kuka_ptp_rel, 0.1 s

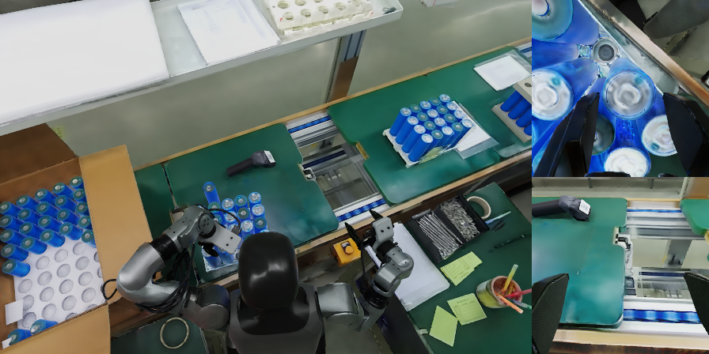R joints -8 -20 -58 -36 6 53 79, 238 -275 156, 88 38 -28, 38 -92 -3, 82. L joints -154 88 -134 -31 -41 10 -73, 184 137 153, -16 -22 -96, -84 54 1, 47. Camera -89 18 1059, 48 -2 -88, -7 -100 -1

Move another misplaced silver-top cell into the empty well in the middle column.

L: PTP_REL {A1 0.22, A2 -0.06, A3 -0.17, A4 -0.22, A5 0.14, A6 0.04, A7 0.47}
L: GRIP(47.0)
